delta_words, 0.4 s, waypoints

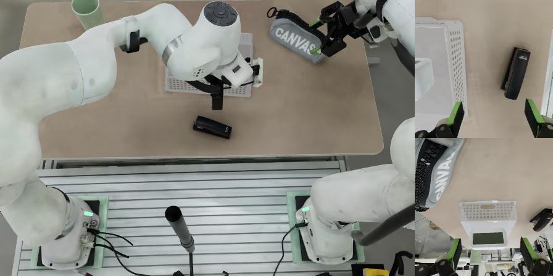R 304 897 642, -58 82 5, -9 0 -100, 82. L 25 941 491, 0 100 0, 2 0 -100, 82. Camera 1085, 0 94 35, 100 0 0

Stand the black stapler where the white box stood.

R right 0 tipaway 0 L left 11 down 56 near 54 cw 17 close 1
